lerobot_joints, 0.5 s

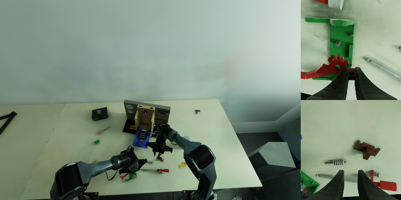R joints 30 108 -68 17 66 35, 238 -103 76, -27 14 -95, -25 -97 -7, 18. L joints -58 102 -57 -1 49 -78, 159 38 58, 1 -1 -100, 34 -94 2, 11. Camera -54 -41 936, 66 -3 -75, -3 -100 1
{"right_j1.pos": 30.3, "right_j2.pos": 108.3, "right_j3.pos": -67.8, "right_j4.pos": 16.9, "right_j5.pos": 66.3, "right_j6.pos": 35.0, "right_grip.pos": 18, "left_j1.pos": -58.2, "left_j2.pos": 102.4, "left_j3.pos": -56.6, "left_j4.pos": -1.4, "left_j5.pos": 48.9, "left_j6.pos": -78.1, "left_grip.pos": 11}

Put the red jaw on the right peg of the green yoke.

{"right_j1.pos": 25.1, "right_j2.pos": 106.7, "right_j3.pos": -63.6, "right_j4.pos": 19.2, "right_j5.pos": 64.5, "right_j6.pos": 45.6, "right_grip.pos": 19, "left_j1.pos": -58.5, "left_j2.pos": 103.1, "left_j3.pos": -56.0, "left_j4.pos": -2.1, "left_j5.pos": 48.5, "left_j6.pos": -78.3, "left_grip.pos": 0}
